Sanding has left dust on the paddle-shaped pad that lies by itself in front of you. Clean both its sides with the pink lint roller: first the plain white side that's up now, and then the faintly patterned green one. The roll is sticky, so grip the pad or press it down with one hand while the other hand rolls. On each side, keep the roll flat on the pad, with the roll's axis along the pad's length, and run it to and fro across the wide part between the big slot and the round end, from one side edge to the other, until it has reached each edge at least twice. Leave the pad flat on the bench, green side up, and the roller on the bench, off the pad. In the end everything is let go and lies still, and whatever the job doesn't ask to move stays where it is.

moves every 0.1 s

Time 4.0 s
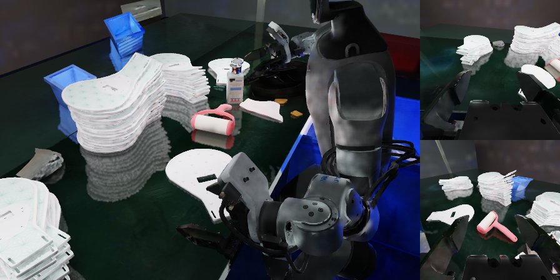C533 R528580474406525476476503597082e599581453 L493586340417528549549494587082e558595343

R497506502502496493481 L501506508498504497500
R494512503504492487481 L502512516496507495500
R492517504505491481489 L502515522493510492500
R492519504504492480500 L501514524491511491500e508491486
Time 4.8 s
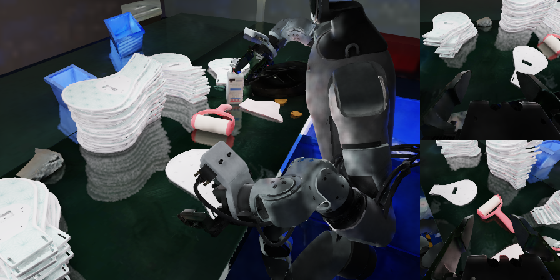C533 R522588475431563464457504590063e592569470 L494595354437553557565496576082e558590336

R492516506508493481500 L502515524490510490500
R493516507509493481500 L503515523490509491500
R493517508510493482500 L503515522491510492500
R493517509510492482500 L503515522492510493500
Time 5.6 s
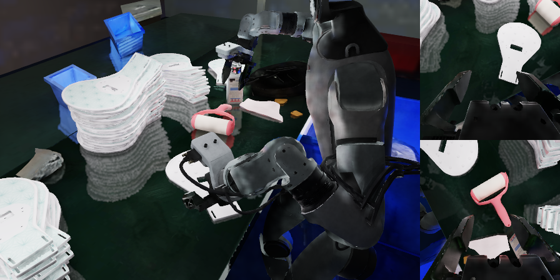C533 R516599478472591471436504577063e572554481 L497605370462571559582497557082e551587333

R498520515513487487500 L505514519499510501500
R498520516514486487500 L505515518500510502500
R499520518514485489500e478499499 L505516517503510504500
R499520518514484490500e481501498 L505516516505510505500
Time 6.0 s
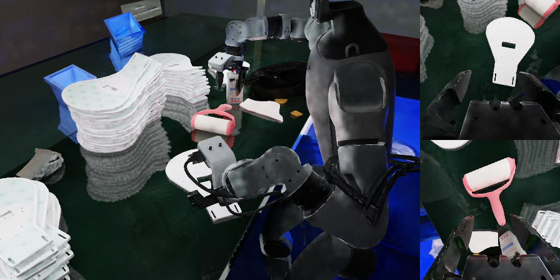C533 R514606482489598481423504564063e564554481 L499611376469570564588497547082e553589335

R500520519513484492500 L506515514507510506500e518503503
R498517518511485494500 L505513512508509506500e516501502
R498512516509488496500 L504509511508507505500
R497508514507490498500 L503506509508505505500
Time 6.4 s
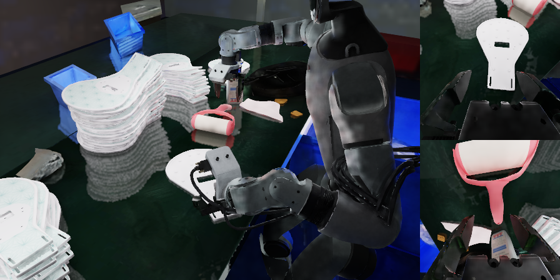C533 R515613486500599490413505550063e559556480 L502617380472563572593498538082e559590336

R496505512506492500500 L503506506507504504500
R495503510505493501500 L502505505506503504500
R494502509504494502500e495495500 L502504504505503503500
R494501508504495502500e495494500 L502504504505503502500
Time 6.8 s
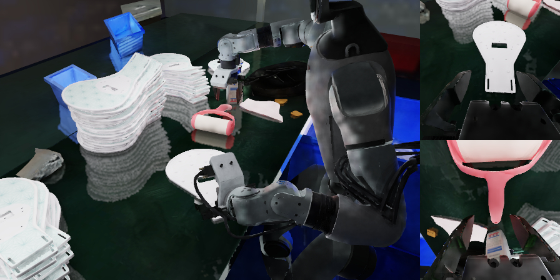C533 R515616488502600495409504541063e558557480 L503619381472557577594499535082e561591337

R496502507503496501500 L503504503505503502500
R496503507503496501500 L503504504505503502500
R494499507503497502500 L502502503504502502500
R494496506502498502500 L501499502503501501500
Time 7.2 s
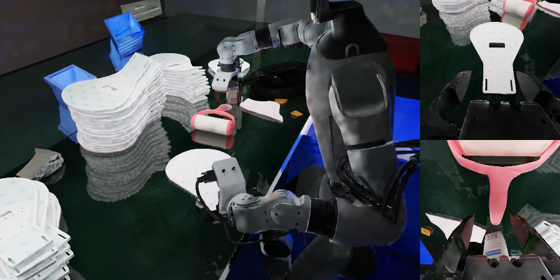C533 R515618489503600496407505537063e557557480 L503621382473554580595499532082e562591338

R494495505 L501498501
R494494504 L500498501
R494495504 L500498501
R494494504 L500497501
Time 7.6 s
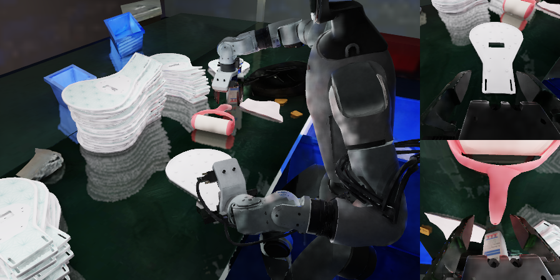C533 R515618489503600496407505537063e557557480 L504621382474554580595499532082e562591338

R494494504502501502500 L500497501
R494494504502501502500 L500497501
R494494504502501502500 L500497501
R494494503 L500497501
R494494503 L499497501
R494494503 L499497501
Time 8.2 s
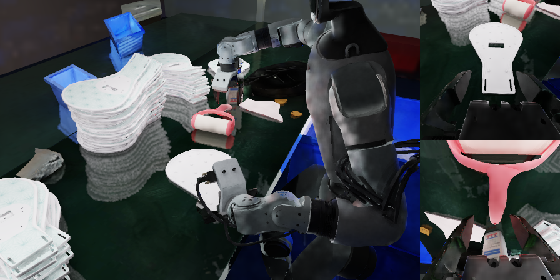C533 R515618489504600496407505537063e557557480 L504621382474553581595499532082e562591338

R494494503 L499498501
R494494503 L499498501
R494495503
R494494503
R494494503 L499498501
R494494503
R494494504
R494494504
R494494504
R494494504
R494494504
R496496503
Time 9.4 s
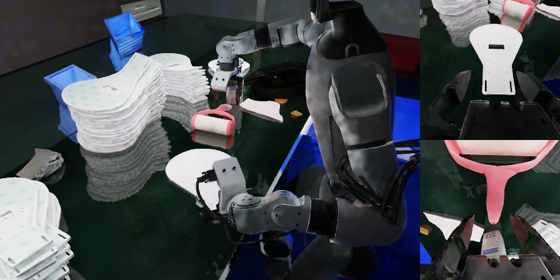C533 R514617490503600497407504537063e557557479 L504621383473552581595499532082e562591338

R497497502
R498498501
R498498501
R498498501
R498498501
R498498501
R498501501 L502502500
R498503502 L503503500
R498505502 L504505499
R499506502 L504506499
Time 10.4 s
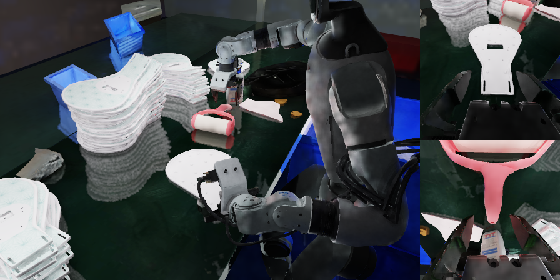C533 R514618490502600497407503538063e556558479 L504621383474552581595499532082e563591338

R500507502 L505507499
R500505502 L503505499
R500506501 L503505499
R500507501 L503506499499499500500
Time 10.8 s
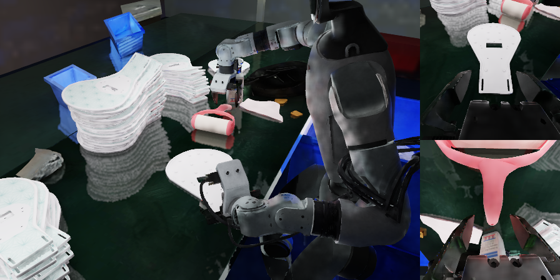C533 R514620491502600497407503538063e556559479 L505622383473552581595499532082e564591339

R500508500 L504507499
R500508501 L504507499
R500508501 L504507499
R501508501 L504506499
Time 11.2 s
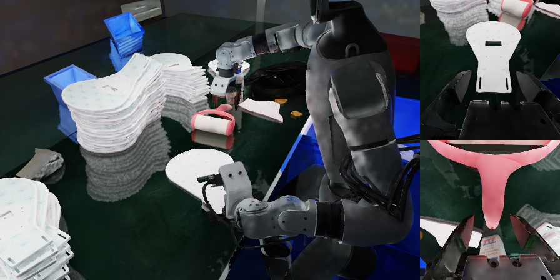C533 R514623491502600497407503538063e555560479 L506623383473552581595499532082e565591339

R501504501 L503508499
R501502500 L502509499
L502510499
L501510499
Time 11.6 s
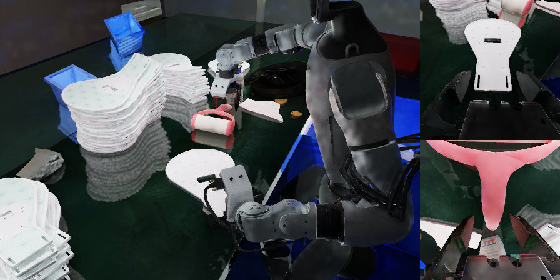C533 R514624491502600497407502538063e555561478 L507625383473552581595499532082e565592339

L501510500
L501509500
L502509499
L501510499
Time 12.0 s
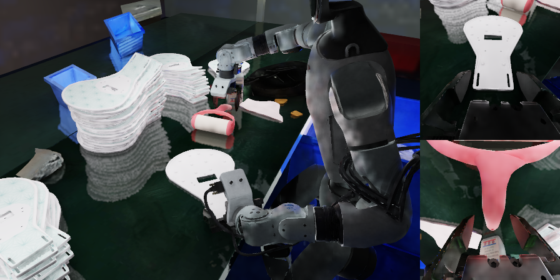C533 R514624491502600498407502538063e555561478 L507628383473552581595499532082e565592340

L501509500
L502510500
L503512499
L500500500500500500500
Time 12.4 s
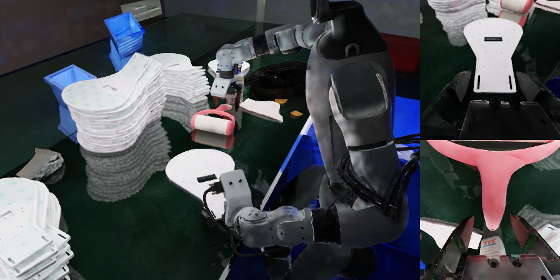C533 R514624491502600498407502537063e555561478 L506628384472549583595501531082e564593341

L500500500500500500500
hold
hold
R500500500500500500460 L502502499499500500460
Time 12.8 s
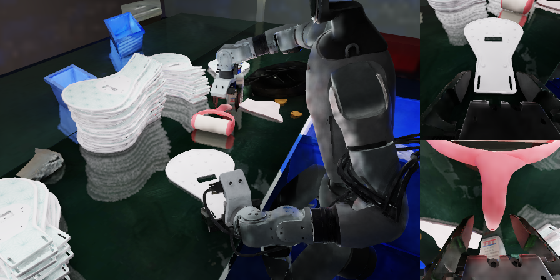C533 R514624491502600498407502537056e555561478 L506628384472549582595501532075e564593341

R500500500500500500460 L502502499499500500460
R500500500500500500460 L501502499499500500460
R500500500500500500471 L501502499499500500460
R500500500500500500474 L501502499499500500460
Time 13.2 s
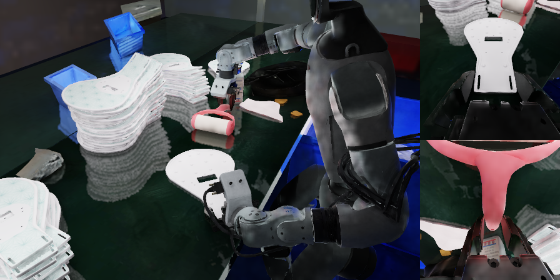C533 R514624491502600498407502537028e556560478 L506628384472549582595501532069e565593341

R500500500500500500474
R500500500500500500474
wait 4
R497483490497503501490 L497491500500495499490
R494466480494505503490 L494480500500489499490
R490466467491508504490 L491481500500485499490
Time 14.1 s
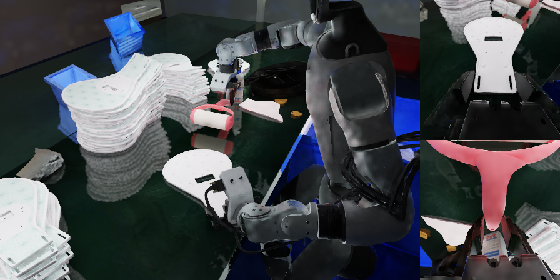C533 R514617488501600496409502541028e557558479 L506626383466552579592500539069e567592341

R486476459490508505490 L490485502501485500490
R487484460491508504490 L492491503501487501490
R486486461495508504490 L494494502500487501490
R485489459498508502490 L496496502500488501490
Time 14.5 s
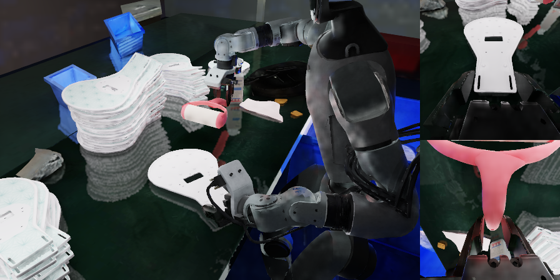C533 R509612475496599488413502549028e555557479 L503624383453552571583500555069e571593344

R486491460499508501490 L498496504501489500490
R489494462504508497490 L499496504501489500490
R489496464508508495490 L500497504501489500490
R490496466509506495490e460495480 L500497504500490501490
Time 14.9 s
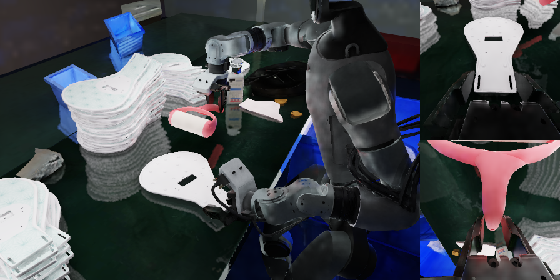C533 R504609460498600492417502555028e544558474 L503624383443553563574500567069e574593348

R493502471511506493490e460493475 L500498505500491501490
R496506474511506491490 L501499506501492501490
R497509477511505491490 L501500505501493500490
R498505491508505494490 L501499505501496501490
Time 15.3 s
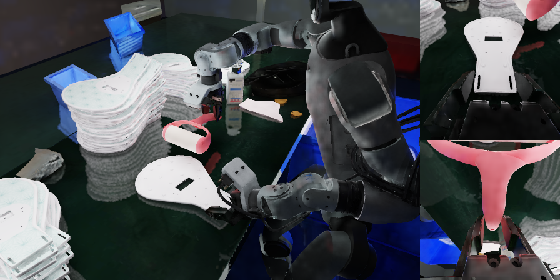C533 R502611450507600504419504559028e532557465 L503625383437554556567499575069e577593351

R497506495506503497490 L500499505501497501490
R495507494505502498490 L501501505
R493507491504501499490e488498483 L500502505501498501490
R493505494504501500490e490497486 L501502505
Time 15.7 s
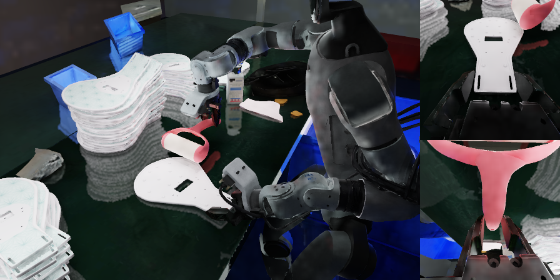C533 R501614448511599510421503561028e528558460 L503625383435553554564500577069e578593352

R497504494503501499490 L501502504501498500490
R497505494502500499506 L501503504
R496504496 L501504503
R495504496 L501505503
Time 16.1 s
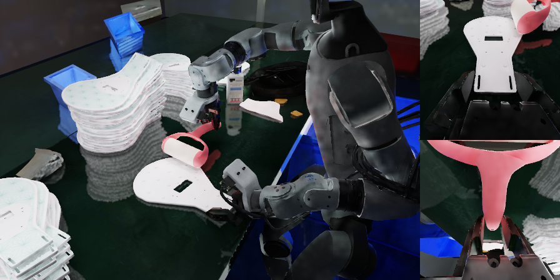C533 R502616447514598511422504563028e527559458 L503627384434553553563501578069e579593353

R495505496 L501504504
R495503496494499506500 L501503504
R494500496488499511500 L501501504
R493496494484499515500 L501500504
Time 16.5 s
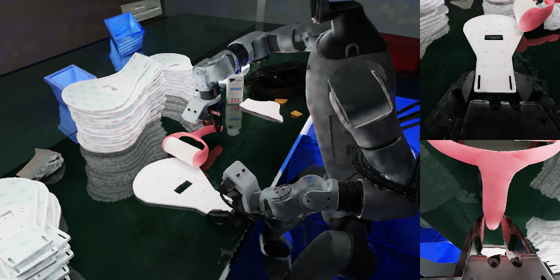C533 R503619449509599504424504564028e531562462 L503628384434553553563501578069e579593353

R490493490482498517500 L501500504
R488492488481497518500 L501500504
R488491488481497518500 L501500504
R488490488480497518500 L501499504
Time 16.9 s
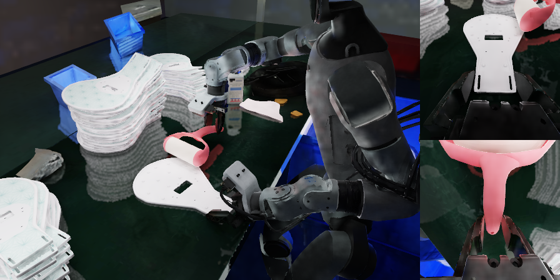C533 R503620448493599484424505564028e542567469 L503628384434553553563501578069e579593353

R488489488480497518500 L501499504
R487489489480497519500 L501500503
R487488490481498519500 L501500503
R488488490481498519500e528506508 L501500503
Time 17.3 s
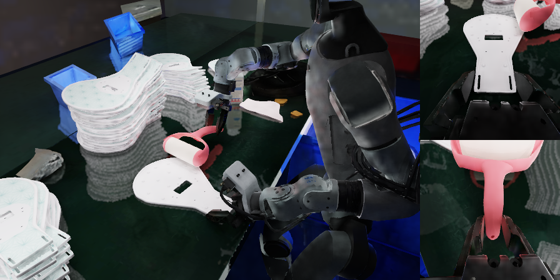C533 R502620447476590465423505564028e553571473 L503628384434553553563501578069e579593353

R488487491481498519500e526506505 L501500502
R490488492486498514500 L501499502
R490489493492499509500 L501499502
R492491494497499505500 L501500502
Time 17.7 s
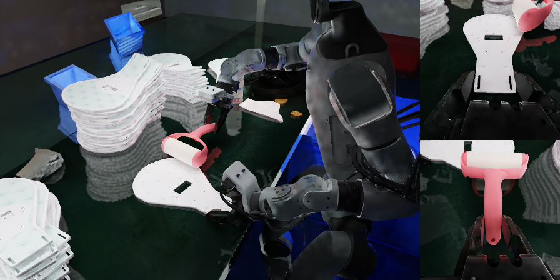C533 R500618446466582453422503563028e559572475 L503628384434553553563501578069e579593353

R495495495498499503500 L501500502
R496495496498499502500 L501500502
R496495496498499502500 L501500502
R496495496
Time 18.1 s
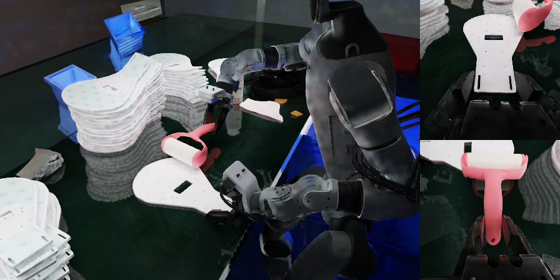C533 R500618446466581453422503563028e559572475 L503628384434553553563501578069e579593354

R496496496
R496496496
R497496496
R497496496
R497496495
R497496495
R497496495
R497496496
R497496495
R497496496
R497496496
R497496496
R498496496
R498497496
R498497496
R498497496
R498497496
R498497497
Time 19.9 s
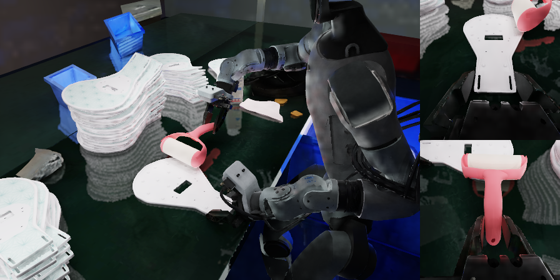C533 R499618446465581453422503562028e559572474 L503628384434553553562501578069e579593354

R498497497
R499497498
R499498498
R499498498
R499498499
R499499499
R501499503
R503500507501499500500
R504500508501498499500
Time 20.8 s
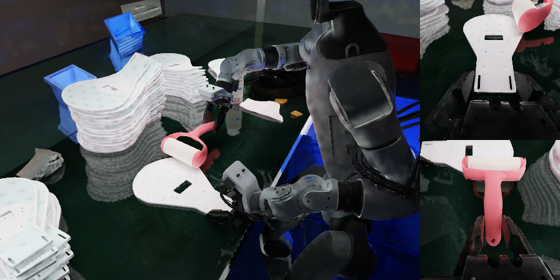C533 R500617446465580452421502561027e559572475 L503628384433553553562501578069e579593354

R503501508502499499500
R497502500502499499500
R491502491
R484503481502500498500
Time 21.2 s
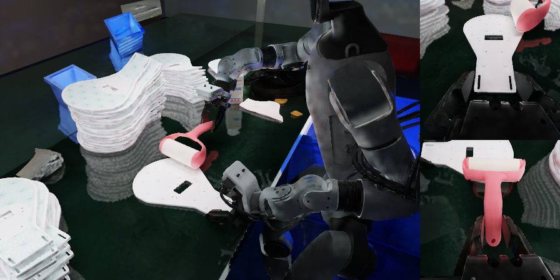C533 R497616444466581452420502560028e556572474 L503628384433553553562501578069e579593354

R480504474502500497500
R485505480502500497500
R486507481502501497500
R483507478502501498500
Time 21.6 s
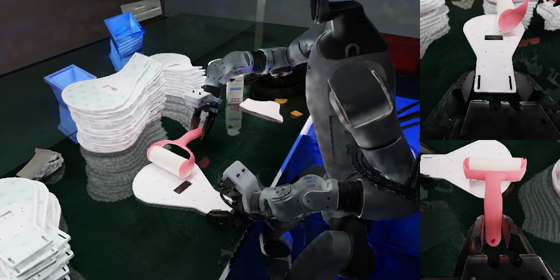C533 R490617435467581452420503560028e547574469 L503628384433553553562501578069e579593354

R478505472
R478505473503501498500
R477505473503501498500
R478505473503501498500
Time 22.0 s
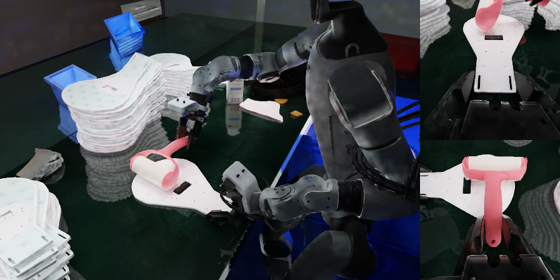C533 R481617423468582452420503560028e537574459 L503628383433553552562501579069e579593354

R477505471
R476505474503501499500
R482504481
R486504487
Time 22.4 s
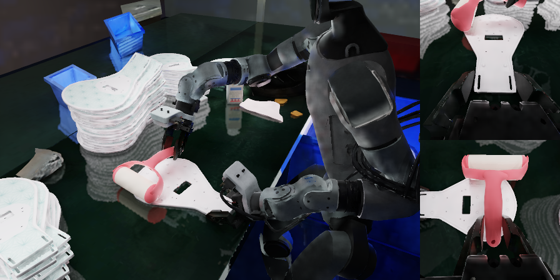C533 R474618414469583453421504561028e529573450 L503628383433553552562501578069e579593354

R487503488
R496502497
R506501509503499500500
R516499522503498500500
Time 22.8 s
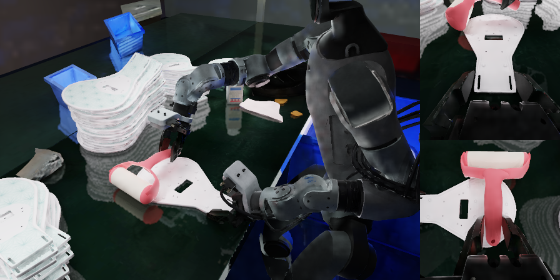C533 R473618415468583455421504561028e529572449 L503628384434553554563500578069e579593354

R522499527 L499500498
R519498519 L499500498
R519496516 L499500498
R521496519 L499500498
